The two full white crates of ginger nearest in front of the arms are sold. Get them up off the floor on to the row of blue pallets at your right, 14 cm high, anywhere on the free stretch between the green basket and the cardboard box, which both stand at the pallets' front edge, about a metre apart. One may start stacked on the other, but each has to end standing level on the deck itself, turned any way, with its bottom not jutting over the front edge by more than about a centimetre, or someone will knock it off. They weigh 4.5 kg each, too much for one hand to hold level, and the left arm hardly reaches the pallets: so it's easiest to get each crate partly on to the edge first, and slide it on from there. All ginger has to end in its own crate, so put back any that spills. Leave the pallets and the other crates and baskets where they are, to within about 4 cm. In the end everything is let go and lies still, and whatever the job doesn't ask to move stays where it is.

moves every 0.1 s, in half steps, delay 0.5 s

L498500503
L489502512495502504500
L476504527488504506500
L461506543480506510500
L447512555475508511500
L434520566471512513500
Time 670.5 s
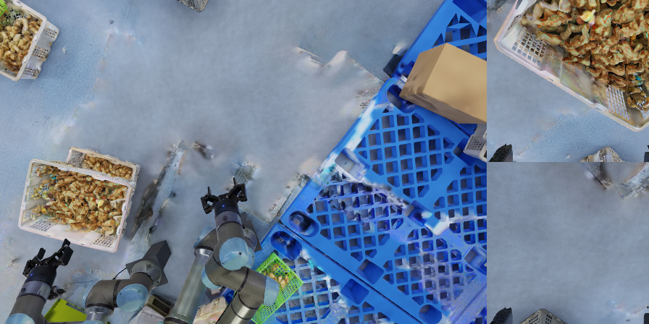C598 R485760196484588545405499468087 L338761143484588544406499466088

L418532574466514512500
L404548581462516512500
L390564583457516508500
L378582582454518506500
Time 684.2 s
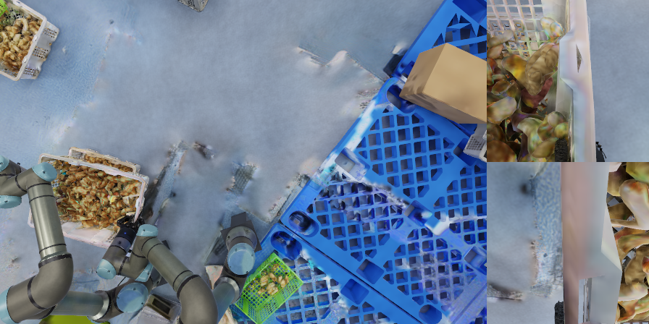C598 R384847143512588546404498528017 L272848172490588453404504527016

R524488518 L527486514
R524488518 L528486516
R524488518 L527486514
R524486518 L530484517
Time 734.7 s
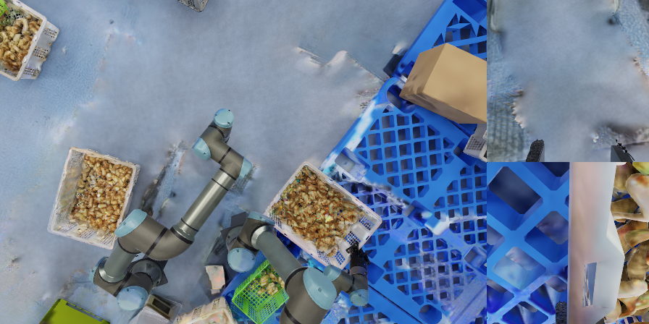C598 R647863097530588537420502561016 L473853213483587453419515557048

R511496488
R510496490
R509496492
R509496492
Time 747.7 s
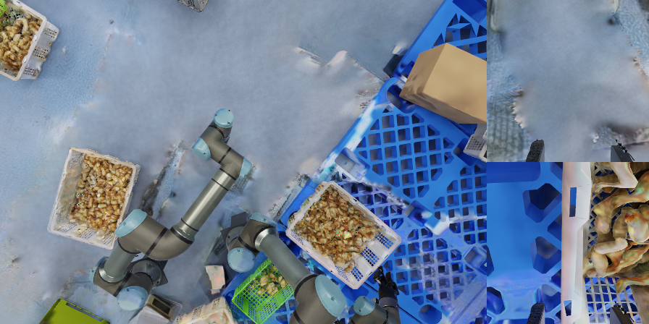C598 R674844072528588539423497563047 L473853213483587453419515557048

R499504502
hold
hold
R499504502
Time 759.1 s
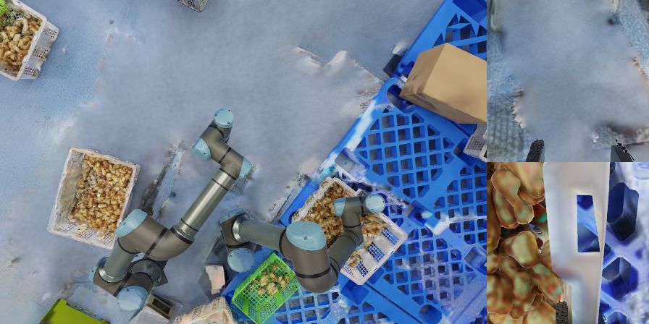C598 R661865145534590472565499576016 L473853213483587453419515557048

R515490513
R513490512
R513490512
R513488512
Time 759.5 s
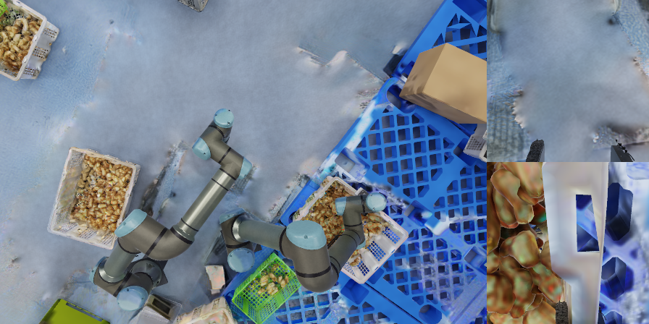C598 R662865146534590472565499576016 L473853213483587453419515557048

R515488513
R515488513
R515490513
R513490512
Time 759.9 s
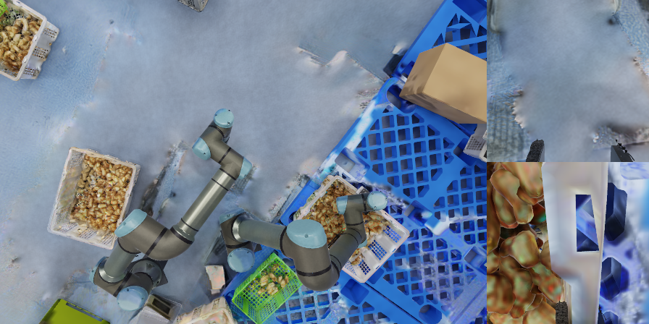C598 R663865147534590472565499576016 L473853213483587453419515557048

R513490512501498496490
R513490512
R515488513
R517486515
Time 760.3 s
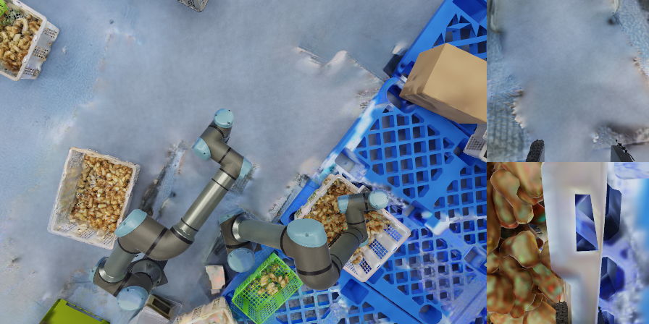C598 R665865149534590472565499576016 L473853213483587453419515557048

R517488515
R514490515
R513490512
R513488512
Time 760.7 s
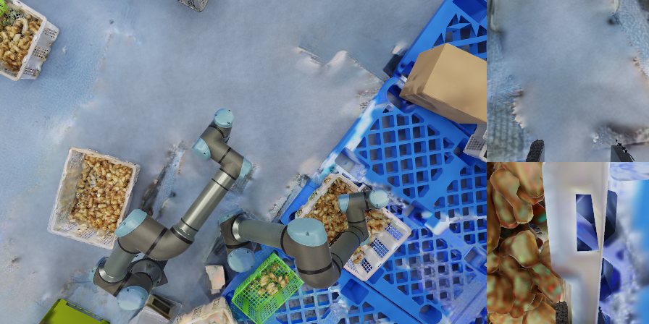C598 R665865150534590472564499577016 L473853213483587453419515557048

R515488513
R514488515
R514488515
R513490512
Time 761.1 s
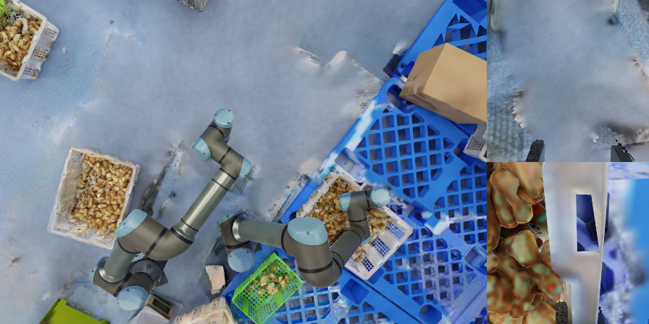C598 R667865152535590472564499577016 L473853213483587453419515557048

R515490513
R515490513
R515488513
R512488511
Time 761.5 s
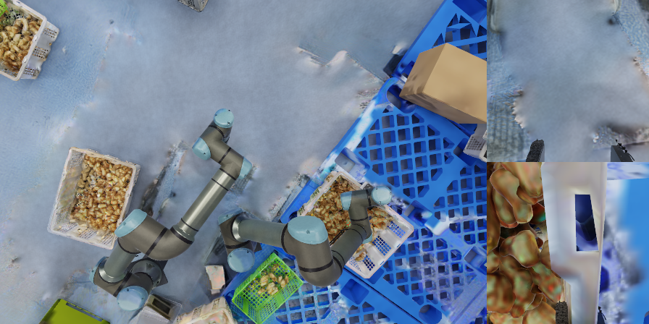C598 R668864153535590472564499577016 L473853213483587453419515557048

R510488510
R512488511
R512488511
R512490511
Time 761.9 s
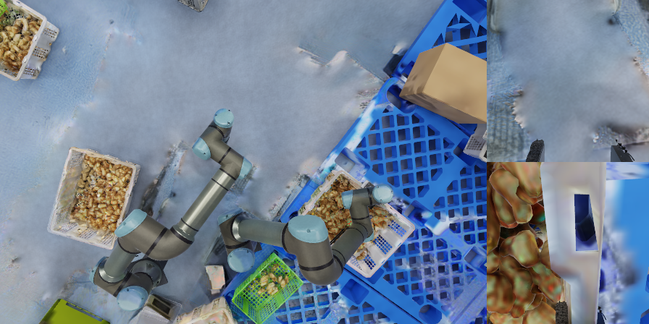C598 R669865155535590472564499577016 L473853213483587453419515557048

R510490510
R512490511
R511488508
R511488508
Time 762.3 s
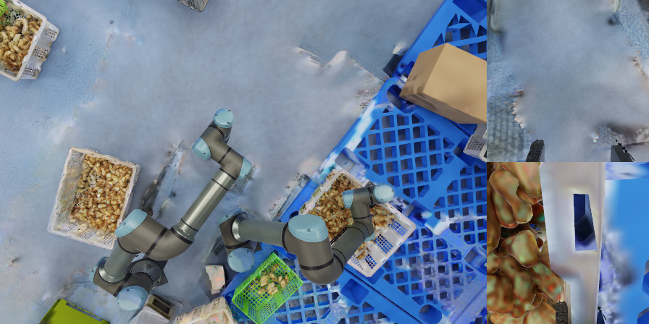C598 R670864155535590472564499577016 L473853213483587453419515557048

R511488508
R512488511
R512488511
R510490510
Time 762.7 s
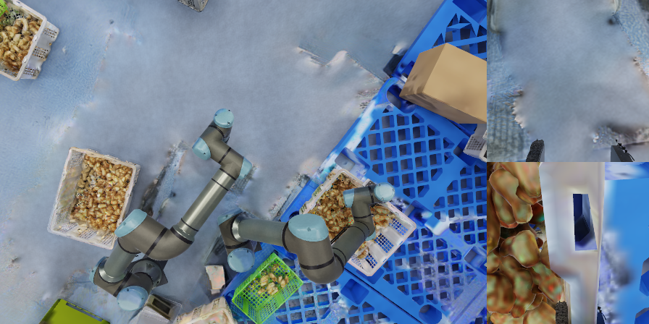C598 R670864156535590472564499577016 L473853213483587453419515557048

R510490510
R510490510
R510488510
R510488507
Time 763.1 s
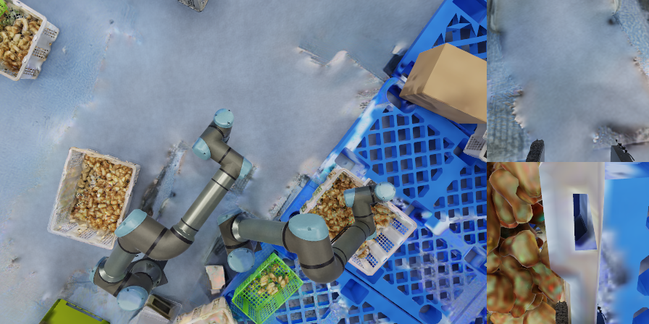C598 R671864157535590472564499577016 L473853213483587453419515557048

R510488507
R508488506
R508488506
R508488506
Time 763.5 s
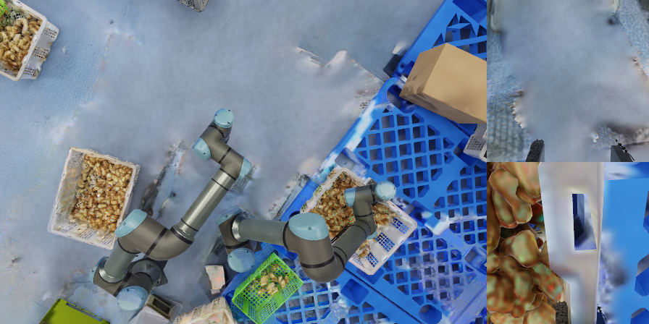C598 R671864158535590472564499577016 L473853213483587453419515557048

R508488506
R508488506
R508488506
R508488506
R508488509
R510488510
R512490511
R513490512
R514488515
R514488515
R515488513
R515490513
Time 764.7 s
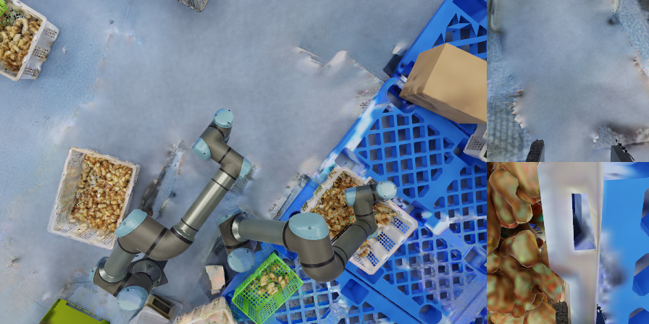C598 R672864158535590472564499577016 L473853213483587453419515557048

R514488515
R514488515
R514488515
R515488513
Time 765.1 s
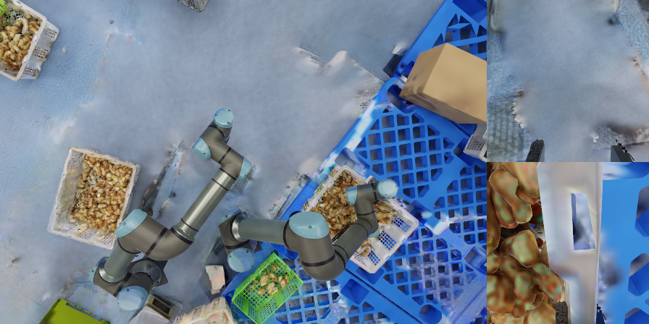C598 R673864160535590472564499577016 L473853213483587453419515557048

R514488515
R514488515500498497490
R514488515
R514488515
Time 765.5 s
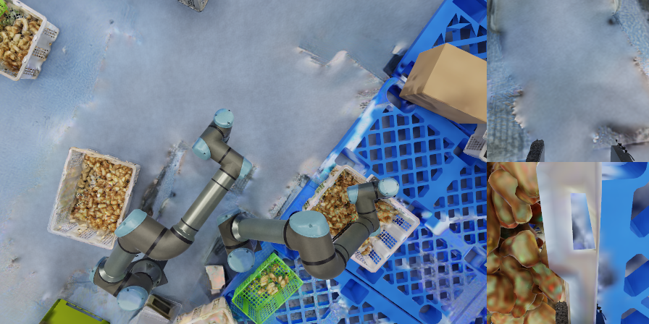C598 R674864161535590472564499577016 L473853213483587453419515557048

R513488512
R514488515
R515488513
R514488515
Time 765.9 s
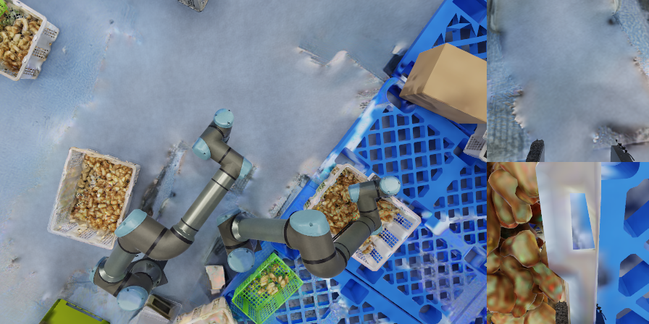C598 R675864163535590472564499577016 L473853213483587453419515557048

R514486515
R512488514
R515488513
R515488513
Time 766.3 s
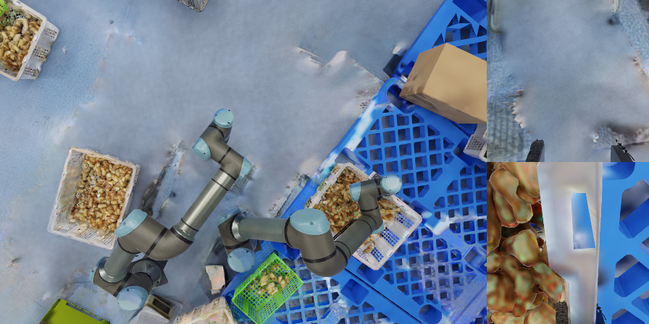C598 R676864165535589472564500577016 L473853213483587453419515557048

R514488515
R515488516
R514488515
R514486515
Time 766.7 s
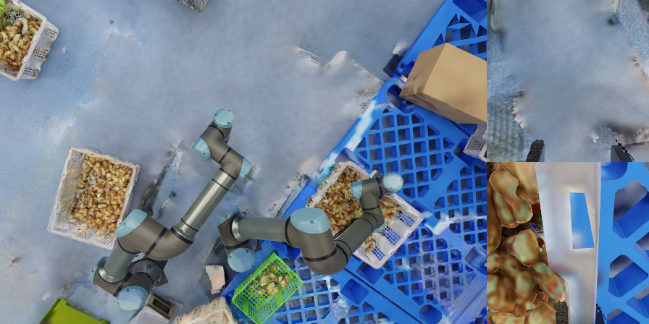C598 R677864166535589472564500577016 L473853213483587453419515557048

R514486515
R514488515
R514488515
R514488515
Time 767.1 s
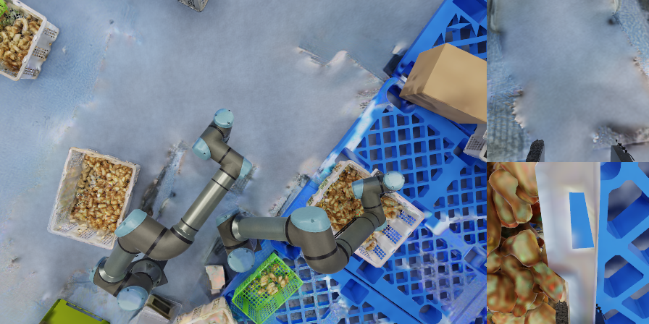C598 R679864168535589472564500577016 L473853213483587453419515557048

R514488515
R514488515
R514488515
R515486516
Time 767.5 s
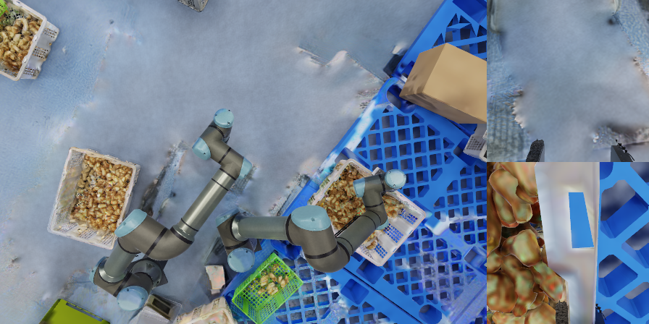C598 R680864169535589472564500577016 L473853213483587453419515557048

R514488515502498497490
R514486515
R514488515
R515486516
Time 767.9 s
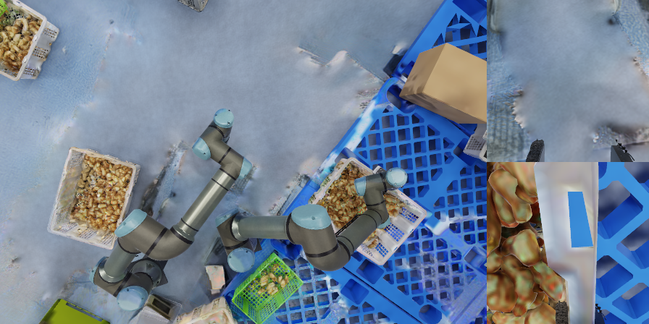C598 R681864171535589472564500577016 L473853213483587453419515557048

R513488517
R514488515
R514488515
R515486516
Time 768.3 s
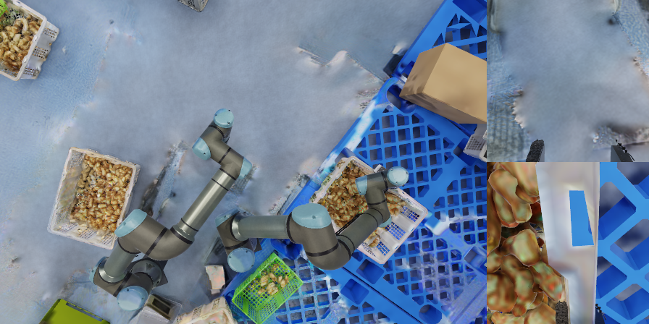C598 R682864173535590473563499578016 L473853213483587453419515557048

R514486518
R514486515
R514488515
R514488515
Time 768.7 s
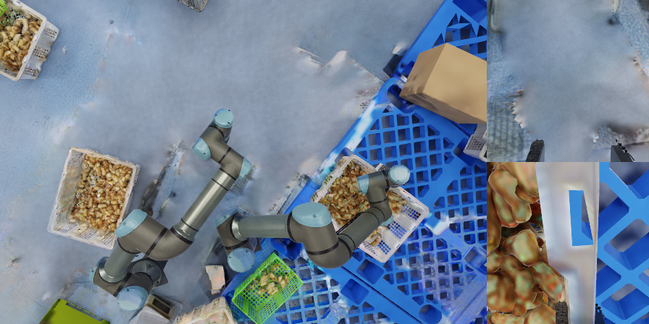C598 R684864174535590473563499578016 L473853213483587453419515557048

R514488518
R513486517
R513486517
R514486515
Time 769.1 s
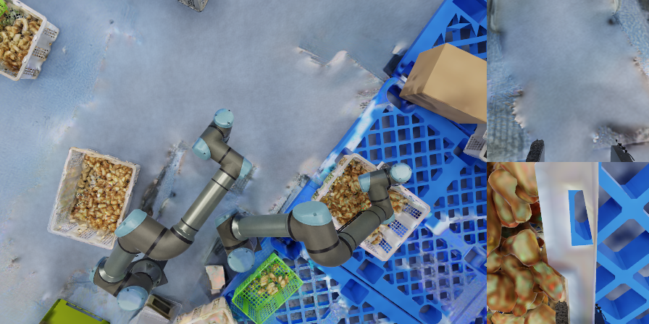C598 R685864176535590473563499578016 L473853213483587453419515557048

R514488515
R515488516
R514486518
R514486518
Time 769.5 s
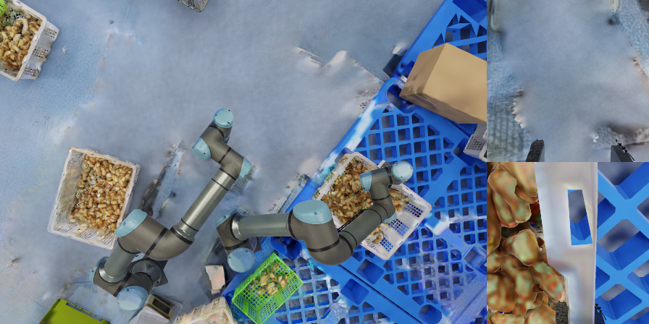C598 R686864178535590473563499578016 L473853213483587453419515557048

R513486517
R514488515
R514486515
R514486515
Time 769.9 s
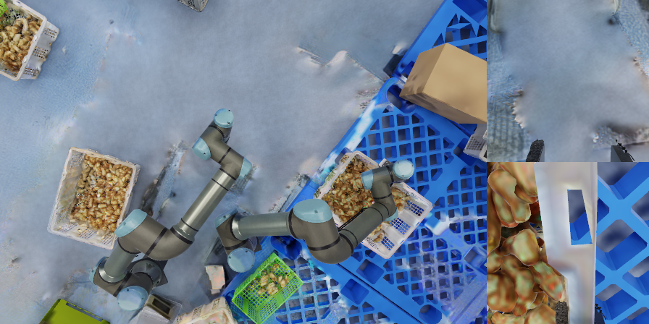C598 R687864180535590473563499578016 L473853213483587453419515557048

R513486517
R512488514
R511486513
R512486511
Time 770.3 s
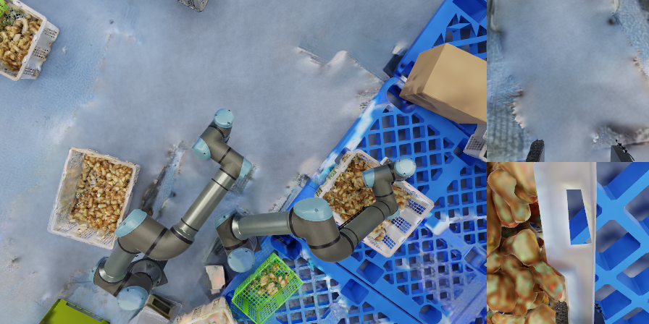C598 R689864181535590473563499578016 L473853213483587453419515557048

R511486513
R511488513
R511488513
R512486511
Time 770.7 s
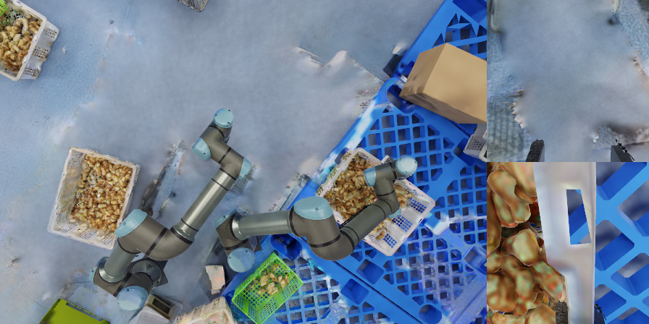C598 R690864183535590473563499578016 L473853213483587453419515557048

R512486511
R509486511
R509486511
R509486511
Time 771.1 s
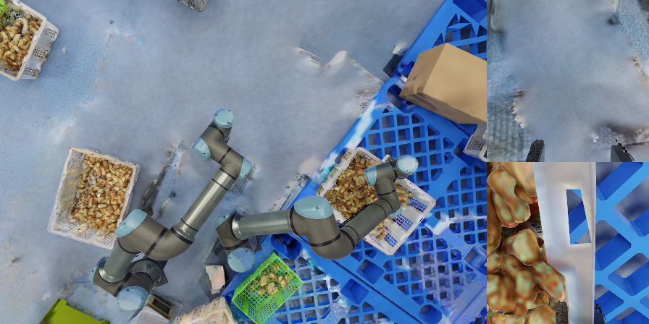C598 R690864184535590473563499578016 L473853213483587453419515557048

R510486510
R508486509
R510486510501498496490
R509486511
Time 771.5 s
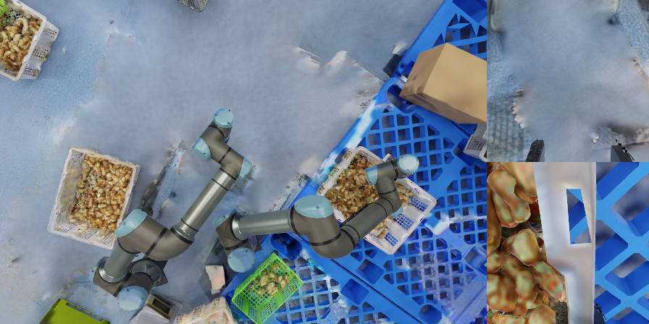C598 R691864185535590473563499578016 L473853213483587453419515557048

R511486513
R512484511
R510486510
R507488508
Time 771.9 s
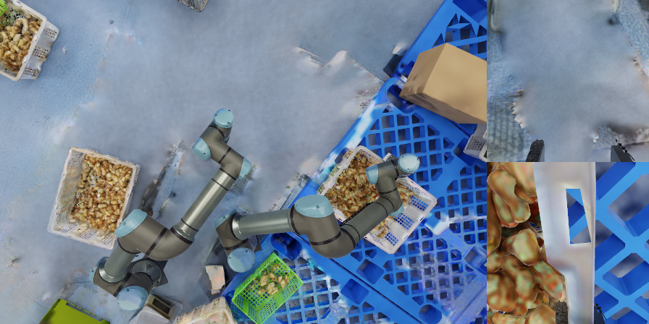C598 R691864185535590473563499578016 L473853213483587453419515557048

R507488508
R507486508
R507486508
R505486506
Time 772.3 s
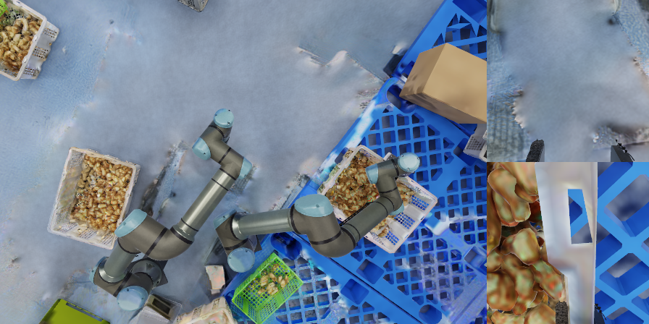C598 R692863186535589473562499578016 L473853213483587453419515557048

R506486505
R506486505
R506486505
R507486508
R508486509
R509486511
R511486513
R514486515
R514486515
R514486518
R513486517
R514486518
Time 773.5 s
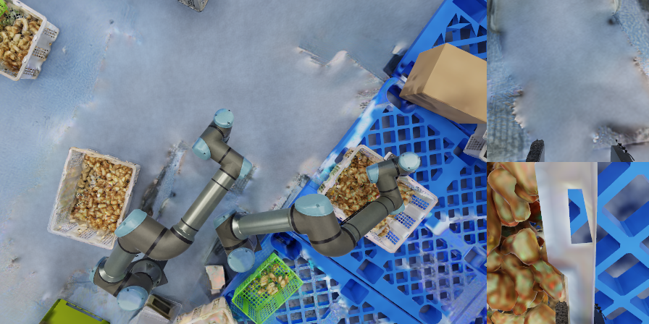C598 R692863187535589473562499578016 L473853213483587453419515557048

R513486517
R514486518
R514486518
R514486518
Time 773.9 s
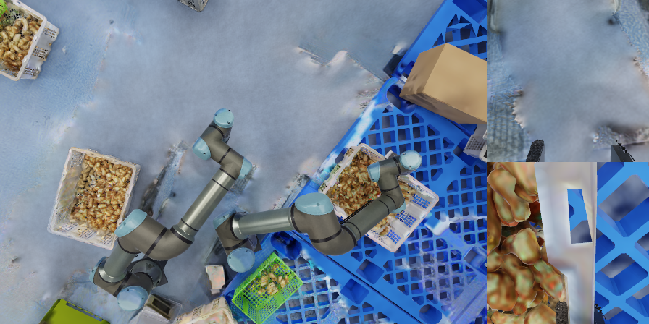C598 R694863189535589473562499578016 L473853213483587453419515557048

R513486517
R513486517
R514486518
R514486518
